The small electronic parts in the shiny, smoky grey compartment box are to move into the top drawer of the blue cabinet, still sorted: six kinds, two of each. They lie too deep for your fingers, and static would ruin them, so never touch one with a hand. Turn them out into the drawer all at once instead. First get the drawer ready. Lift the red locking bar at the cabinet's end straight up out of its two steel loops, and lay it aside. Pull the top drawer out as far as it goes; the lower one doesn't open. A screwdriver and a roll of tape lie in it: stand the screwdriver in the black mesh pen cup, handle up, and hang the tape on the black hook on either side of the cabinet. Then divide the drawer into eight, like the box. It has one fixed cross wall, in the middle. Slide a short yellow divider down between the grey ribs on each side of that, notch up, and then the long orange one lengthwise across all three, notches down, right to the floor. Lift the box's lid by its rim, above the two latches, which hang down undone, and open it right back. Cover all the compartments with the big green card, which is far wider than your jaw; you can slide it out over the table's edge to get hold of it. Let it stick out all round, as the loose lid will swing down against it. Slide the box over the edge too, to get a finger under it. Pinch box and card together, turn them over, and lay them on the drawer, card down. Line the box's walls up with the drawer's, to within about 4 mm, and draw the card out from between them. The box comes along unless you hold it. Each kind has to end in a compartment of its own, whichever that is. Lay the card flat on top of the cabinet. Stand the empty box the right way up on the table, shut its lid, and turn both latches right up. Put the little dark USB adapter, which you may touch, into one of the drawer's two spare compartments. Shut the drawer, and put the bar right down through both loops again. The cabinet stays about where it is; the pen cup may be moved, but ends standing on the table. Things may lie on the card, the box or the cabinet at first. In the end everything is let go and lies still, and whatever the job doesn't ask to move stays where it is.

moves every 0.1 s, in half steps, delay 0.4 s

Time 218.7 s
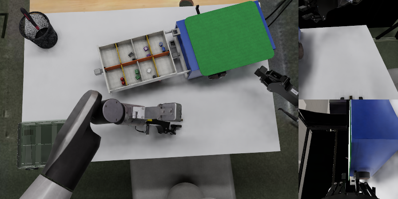C580 R581680304423500563501600500019e651633201 L525703270577564499498500400030e440638204

hold
hold
hold
L500502500
L500504500
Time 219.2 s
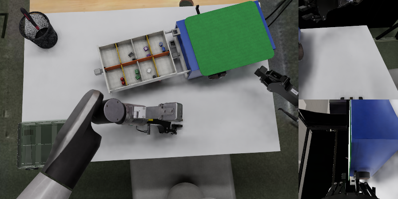C580 R581680304423500563501600500019e651633201 L526703270577564499498500400030e439637205

L500504500500500498470
L500502500500500498470
L500502498500500500483
L500500498500500500488
L500500498500500500488
L500500498500500500488
hold
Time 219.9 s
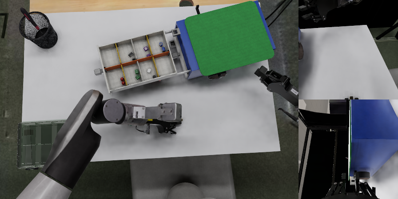C580 R581680304423500563501600500019e651633201 L526703271577564499498501400012e439637205

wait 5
L500478500
L500454502
L491418509503488494490
L482392513508476489490
L464400521513460484490
L453416527515446480490
L446442524509440481490
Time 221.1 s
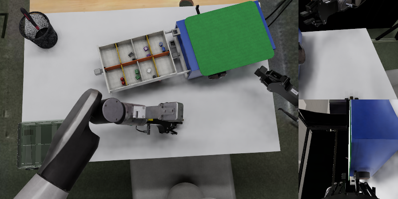C580 R581680304423500563501600500019e651633201 L525694271578562502502501400012e436634201

L448456522507440481490
L448468524505438483490
L447474528501436484490e551510407
L444480532496436485490e568526420
L443480539494434485490
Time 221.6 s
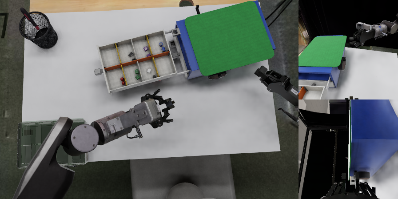C580 R581680304423500563501600500019e651633201 L515673280577548543545509411012e430626183

L442486543492434489490
L442488547489436490490
L440492555485436494490
L437494565483436495490
L439500577480442497490
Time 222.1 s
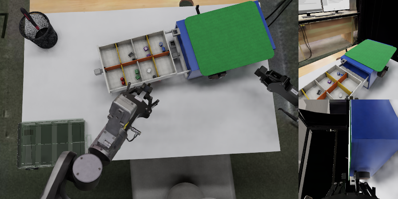C580 R581680304423500563501600500019e651633201 L499668290542542580588501453012e444630165

L435512587476446498490
L450518587484462499490
L465522581490476500490
L475524555494486501490
L489516541498494500490e483502544
